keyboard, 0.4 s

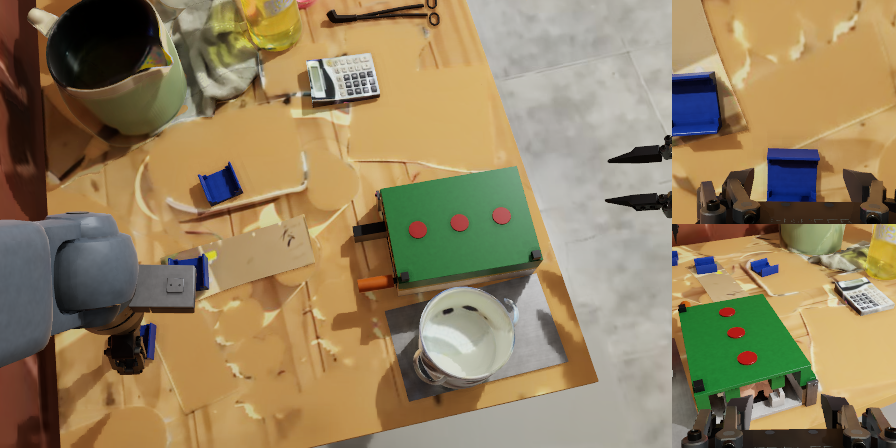R 292 735 325, -83 53 17, 20 0 98, 51. L -308 802 155, -18 98 -1, 4 0 -100, 69. Camera 868, -7 93 35, 100 7 0

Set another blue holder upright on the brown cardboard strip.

L> a4 f26 w2 e1
